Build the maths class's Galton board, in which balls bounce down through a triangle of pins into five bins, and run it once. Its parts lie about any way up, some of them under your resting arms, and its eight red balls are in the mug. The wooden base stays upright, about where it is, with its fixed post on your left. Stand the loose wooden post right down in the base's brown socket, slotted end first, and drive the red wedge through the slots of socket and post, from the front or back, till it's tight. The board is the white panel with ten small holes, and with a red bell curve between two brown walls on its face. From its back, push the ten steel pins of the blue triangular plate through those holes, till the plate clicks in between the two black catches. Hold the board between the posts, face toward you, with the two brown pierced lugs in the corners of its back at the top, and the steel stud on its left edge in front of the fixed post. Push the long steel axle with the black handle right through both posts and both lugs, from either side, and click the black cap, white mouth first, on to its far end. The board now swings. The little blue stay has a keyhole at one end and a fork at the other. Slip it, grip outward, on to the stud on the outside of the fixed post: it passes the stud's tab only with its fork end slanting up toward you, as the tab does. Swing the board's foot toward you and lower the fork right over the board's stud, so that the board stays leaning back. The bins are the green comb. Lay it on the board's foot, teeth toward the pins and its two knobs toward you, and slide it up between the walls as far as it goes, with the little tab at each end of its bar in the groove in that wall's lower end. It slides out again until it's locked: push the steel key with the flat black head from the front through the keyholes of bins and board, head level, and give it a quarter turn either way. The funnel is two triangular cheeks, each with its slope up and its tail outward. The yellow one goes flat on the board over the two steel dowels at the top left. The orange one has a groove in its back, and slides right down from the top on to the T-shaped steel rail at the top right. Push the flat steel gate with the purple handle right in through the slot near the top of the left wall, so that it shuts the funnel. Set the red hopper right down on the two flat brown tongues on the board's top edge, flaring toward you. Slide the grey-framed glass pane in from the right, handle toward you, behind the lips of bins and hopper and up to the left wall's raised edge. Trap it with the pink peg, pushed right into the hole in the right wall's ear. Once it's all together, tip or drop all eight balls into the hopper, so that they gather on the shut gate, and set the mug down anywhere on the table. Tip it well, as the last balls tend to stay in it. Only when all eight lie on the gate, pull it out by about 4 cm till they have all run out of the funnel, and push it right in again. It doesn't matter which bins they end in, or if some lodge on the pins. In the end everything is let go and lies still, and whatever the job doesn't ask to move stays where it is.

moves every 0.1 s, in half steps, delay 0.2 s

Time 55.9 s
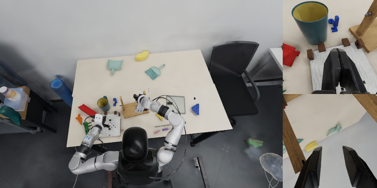C561 R487725371458562567414450492032e543688313 L430752344520549585598498479000e412719261

R463434506511506528500e495506504 L420462494514496502500
R470432512509508533500e496510506 L446468499512498503500
R475430518510510540500 L472472507511498504500
R491432528509514542505 L490478507510500502500
R499440529508512545505 L494480507508500503500
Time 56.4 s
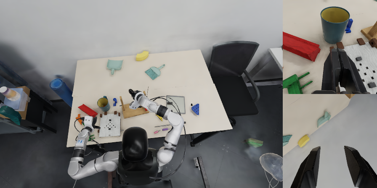C561 R481712375452546575427432494038e542689313 L418749341518545587598499480000e413719256

R512452534504512545505 L494480507508498503500
R519460535500512547500 L494482505508498503500
R531464541498512547500 L496486506
R537468540498510547500 L499492503
R539472541498510547500
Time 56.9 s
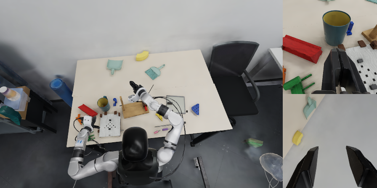C561 R484704383449527581452412500044e543693315 L417747342517542589598500481000e413719255

R539472539498508547500
R540474538496508548506
R541474536496508548506
R542478533496508548505
R545480530496508548500
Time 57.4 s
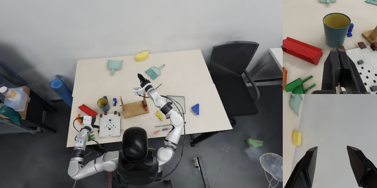C561 R496701394451513587484401506049e545699315 L417747342517542589598501481000e413719255

R551484524496510546500
R554486521496510546500
R562492515496510546505
R571496510496510548505
R572498503497510546505e530534488
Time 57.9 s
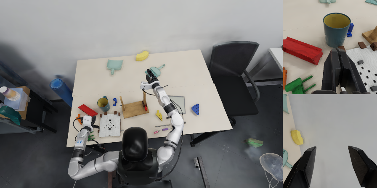C561 R510701401460502592518402510053e547704315 L417747342517542589598501481000e413719255

R568498499497508546500
R547488496500506533500
R544486495502504532500
R551496496498506534500
R545496496500504529500
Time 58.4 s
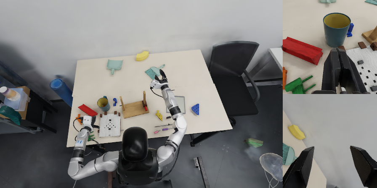C561 R526705402471497596545411511057e552710313 L417747342517542589598501481000e413719255

R549494497499506531505
R557498495499508536505
R549496497499506531500
R550496494499506531500
R556502493498508534500
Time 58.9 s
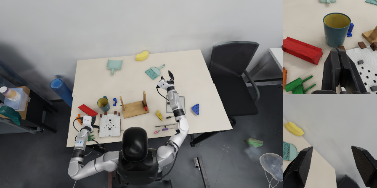C561 R540709402481496598564424509062e555713310 L417747342517542589598501481000e413719255

R545506492499504529500
R544508486499506529500
R550514480496508529500
R546514480496506529500
R536516474495506527507
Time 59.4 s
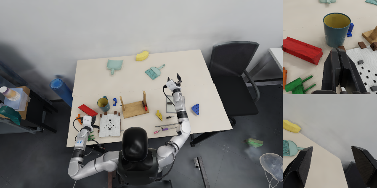C561 R554714400492499600579439506062e559716307 L417747342517542589598501481000e413719255

R537526467494506525507
R537532462491506524500
R532530460493506523500
R530530457493506523500
R528532456492506521500
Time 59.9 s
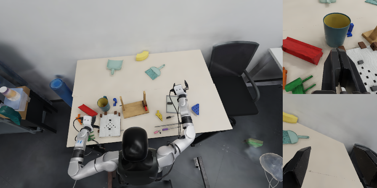C561 R565725393501508600589454503068e565718300 L417747342517542589598501481000e413719255

R511512472497502517500
R514512473496504515500e512510474
R524524466494506516500e514510469
R536532459493508519500
R515508475498502514500
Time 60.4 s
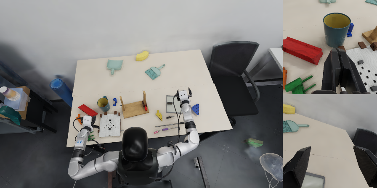C561 R573736384507518598594465500068e569720293 L417747342517542589598501481000e413719255

R517506476500504513506
R523518469496506515506
R535534457492508520500
R519512475498504514500
R517510476498504514500
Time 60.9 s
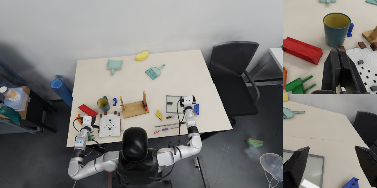C561 R581746375512529595597475496073e571721287 L417747342517542589598501481000e413719255

R526522470496504515500
R536538459491508518500
R525514477499504512500
R525514477497506512500
R532524469495506513500
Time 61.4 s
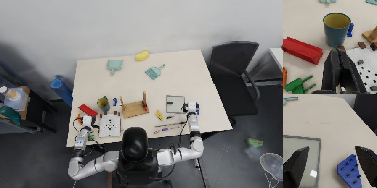C561 R587755368515537592598485490073e573721282 L417747342517542589598501481000e413719255

R535536461491508518500
R526518475495506513500
R520514482496504511505
R519518480496504511505
R519518480497504508500
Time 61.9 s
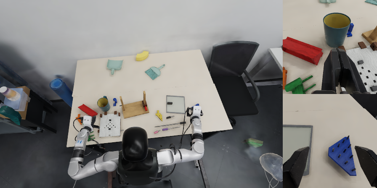C561 R593762361516545588599493486075e573722280 L417747342517542589598501481000e413719255

R516514482497504508500
R512508488498502505500
R510506489500502504500
R509506491500502504500
R507504492
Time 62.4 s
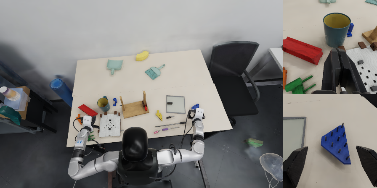C561 R597766357517549585598498482078e573723279 L417747342517542589598501481000e413719255

R507502492500500504500
R506502493500500504500
R504500494
R501496497
R500494500
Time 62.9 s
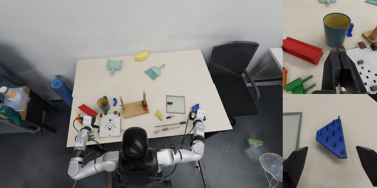C561 R599769355517551584598500480078e573723279 L417747342517542589598501481000e413719255

R500494500
R500494500
R498492501
R499494503
R499494503
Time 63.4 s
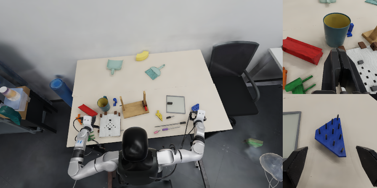C561 R599769355517551584598500480078e573723279 L417747342517542589598501481000e413719255

R501496502
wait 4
R501506515500504500496
R501512526502506499500
R504518522499506498500
R507526510495504498500
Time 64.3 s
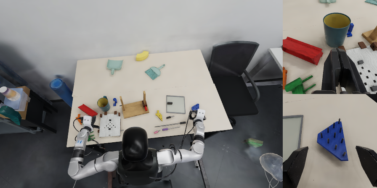C561 R598767359516548586598503480075e572724281 L417747342517542589598501481000e413719255

R505522511495502498500
R503522512
R501520506
R500520504495500498495
R499518507495500498495
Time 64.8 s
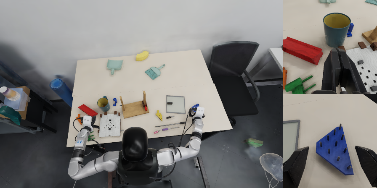C561 R600770362519548585597502477075e569727286 L417747342517542589598501481000e413719255

R499518512
R499516507
R500516500495498498460
R496514497495498498460
R493510499497496499460
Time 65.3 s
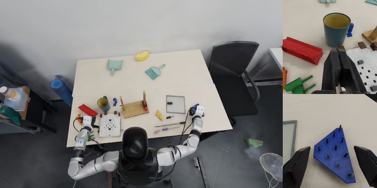C561 R601771364521549585597501476063e568729290 L417747342517542589598501481000e413719255

R491510500497496499460
R491512500497496499460
R495510498
R495510498
R495510498
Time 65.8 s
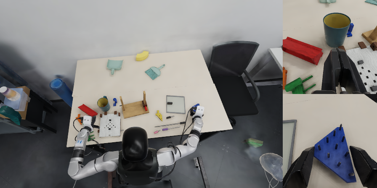C561 R601771365520548585597500477056e567729290 L417747342517542589598501481000e413719255

R495510498
R496510497
R496508497
R496508497
R496508497
R496506497
R497506499
R497506499
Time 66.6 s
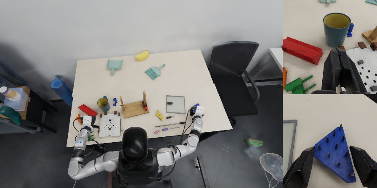C561 R600771365520548585597500477056e567729290 L417747342517542589598501481000e413719255

R499504498
R499504498
R499504498
R499504498
R499504498
R499504498
R499504498
R499478498 L512498507502512510514
R499452498 L524498513505524520506
R492428506507500492490 L527500516507530528500
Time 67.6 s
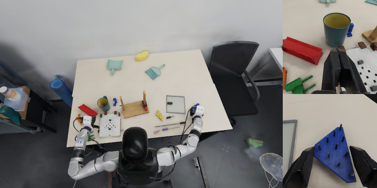C561 R600771365520549585597500478056e568728290 L417747342518542589598501480002e413719256

R490400520518500482490 L527502514507528528500
R490396531526498481490 L520504510506522522500
R488390535529498477490 L520504510506522522505
R489386532533500471490 L523502511507526523505
R491394528530500475490 L520502510505522520500
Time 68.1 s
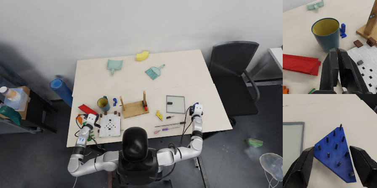C561 R596762364521548585598491481056e572722284 L424747345529541587590520461003e412718260

R488390530531498472490 L520504508503522521500
R488384530531498468490 L522504509504524522500
R490394525530498470490 L518502509505520520500
R487392524530498470490 L518504509506522522505
R485382525533498467490 L521504512505524524505
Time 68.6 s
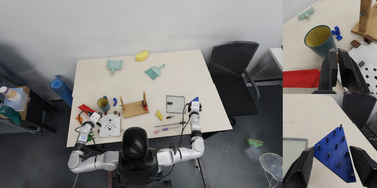C561 R592749368526533591595475481056e573718283 L429746348538542583577535447005e412717264

R487390524531498472490 L519502511506520522500
R483388524531498472490 L519508507503520521500
R483382524531498468490 L520506510504524522500
R485392520528498471490 L516502510503522521500
R484394518528498471490 L517506507504522522500
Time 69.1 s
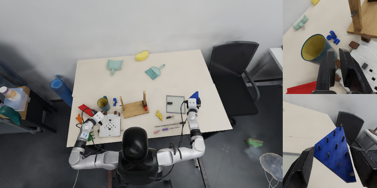C561 R589734372529516594589459479056e573716283 L434746351545544578561548437009e412718269

R482388518529498468490 L520508506505524524500
R483394515528498471490 L517504507505520520500
R484394512528498471490 L519504507503520521506
R480388514529496468490 L523502507504522522506
R482394513528496471490 L520500506505520520500
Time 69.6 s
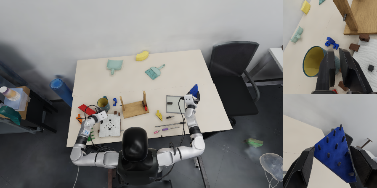C561 R585722376528500596580444476056e573714286 L438746352550549571542559431011e412719274

R480396509530496470490e495500513 L521502503506522522500
R477394509531496468490 L528498502507526523500
R483404506528498476490 L521496501505520520500
R478408500531496472490 L523496498505522520505
R468420498532492469490 L529492495507526523505
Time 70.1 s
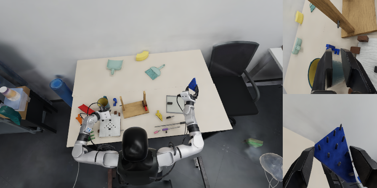C561 R579707380522482596567432472056e572715289 L444745353555554564519567428014e413719278

R455424493537488462490 L539484495509532529505
R447432487539486461490 L541488489507532530500
R441450479537484462490 L546484485507534530500
R439464474538484464490 L547484482507534530500
R435478471538482464490 L549482481510534531500
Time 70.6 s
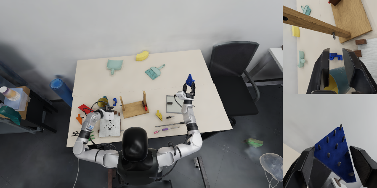C561 R571702380509463592551422464056e570717291 L452743352556561555489572431020e414718282

R434490469536480465490 L548482479510534531500
R435496467536480463490 L548482479509534529506
R434500465534480464490 L546482480507532530506
R434502465535478466490 L546484480507532530506
R434504465533478467490 L546482480508532531500
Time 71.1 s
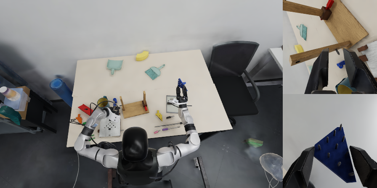C561 R557706375485446583535419453056e569721292 L463738348555570545457570444025e416717288

R435506467533480467490 L544484481508532531500
R435504467533480467490 L544484481508532531500
R436506468532480465490 L542486482508532531500
R438508467530480466490 L542484482508532531500
R439510469531480468490 L542484482508532531506
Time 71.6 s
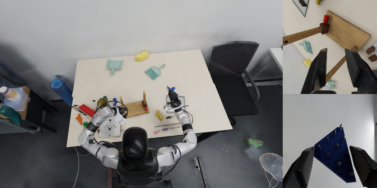C561 R542713369458439567521421442056e566725295 L474733343549579537429561463028e421714297

R439510469531480468490 L542484482508532531506
R440512471530480466490 L523490489503518521500e518462520
R442514470528482467490 L507498497501506511500e503464501
R442516472529482468490 L497504499
R442516472529482468490 L504502498
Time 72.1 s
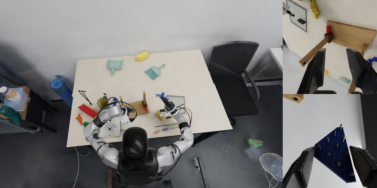C561 R527720363433443548510429430056e563727299 L481730340540585533414548482033e426710304

R443516474529480468490 L503496501
R443516474528482467490 L503494501
R444518476527482467490e486506513 L501496502e497476493
R443518474527482467490e485506511 L501496502e496474491
R442516476527482469490
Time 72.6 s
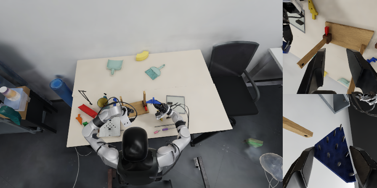C561 R513729357414456528503441419056e559729302 L481730340541585533414548482033e426708304

R446518479528484467490 L502506499
R441516479529482468490
R441520477527482467490
R446518479525484468490
R454514482521486474490
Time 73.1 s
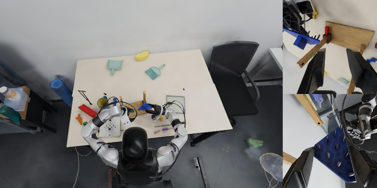C561 R499737351403477509502457410056e556730305 L481731340540586532414547481033e425705303

R461508488517488481490 Le497484493
R478498495512492488490 Le497484493
R483494497511494490490
R484492499509496491490 L501504497
R482492500509496491490
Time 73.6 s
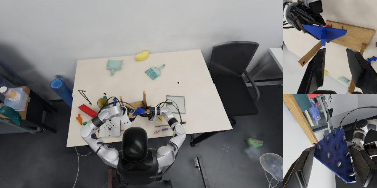C561 R491742347400492499504467406055e553729307 L481730340540586532414547482033e425703302

R484490499507494492490
R487488500508494494490
R487488500508496494490
R487490502508496494490e497476512
R487488502506496495490e497474512
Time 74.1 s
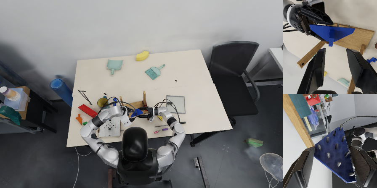C561 R488744345400499495505471404055e552728308 L481730340540586532414547482033e425703302

R496484506
R502484510
R502478510
R502476510
R503476512
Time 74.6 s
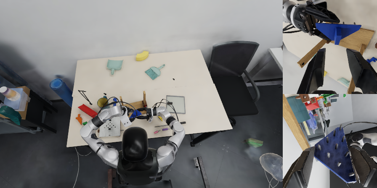C561 R486746344400503492507473404055e552726309 L481730340540586532414547482033e425703302

R503476512
R502482508
R501488506
R501492502
R501496502
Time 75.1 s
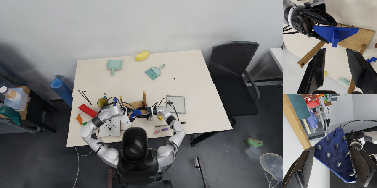C561 R486743345400502493506474404055e552726309 L481730340540586532414547482033e425703302

hold
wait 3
L508516512503502501495
L516528519503504501495
L513530523
L509530518
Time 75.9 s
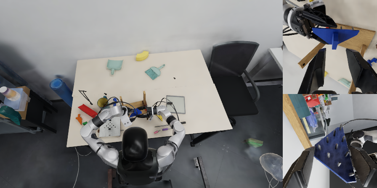C561 R486743346400501493506474404055e552726310 L483732341541585532414548483029e426704303

L509526514
L510526511
L507520510
L504518509501500502494
L506516508501500502494
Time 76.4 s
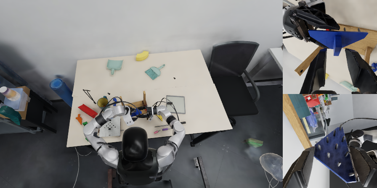C561 R486743346400501493506474404055e552726310 L485737344541585532414548484029e428706306

L506518508
L505518506
L503512505500500500476
L502506504500500500476
L501504502500500500490
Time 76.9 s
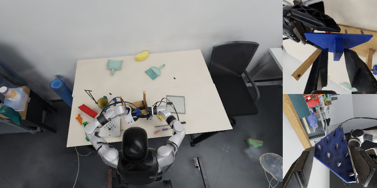C561 R486743346400501493506474404055e552726310 L486740345541586532413547484010e429707306

L501504502501500502491
L501504502501500502491
L501504502
hold
hold
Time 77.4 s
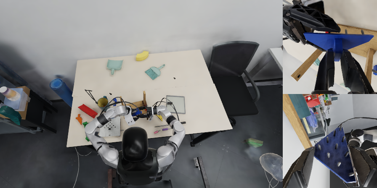C561 R487743346400501493506473404055e552726310 L486740345541586532413547484010e429707307

hold
R499498498500500500516
R497498499501500502517
R498498496501500502514
R504502503 L500496500
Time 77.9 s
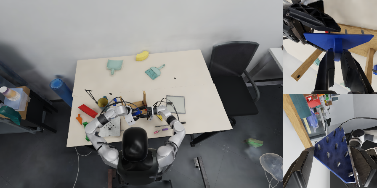C561 R486742345400501493507474404068e552725310 L486741345540586532413546484010e429708307

R504504503 L500494500
R503506501 L500494500
R503504501 L500496500
R519504502 L500496500
R532502502 L500496500
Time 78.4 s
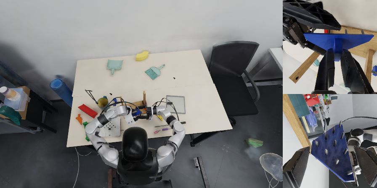C561 R486742346400501494506474404071e552725309 L486741345540586532413546484010e429708307

R537502503
R523500502
R519500502
R519500502
R521500503
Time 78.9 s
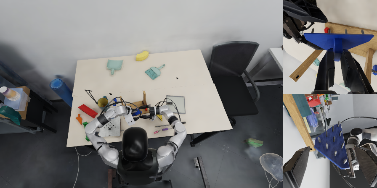C561 R491743346400501494506474404071e554725308 L486740345540586532413547484010e429708307

R521500501
R519500502
R519500502
R517500503
R512500501
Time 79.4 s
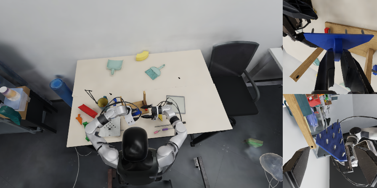C561 R495743346400501494506474404071e555725308 L486740345540586532413547484010e429708307

R504502500
hold
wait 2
R512500501508498494500 L470502497508504503491
R523498502519498489500 L440506491517506507491
R528498502525498484500 L422510486521510512491
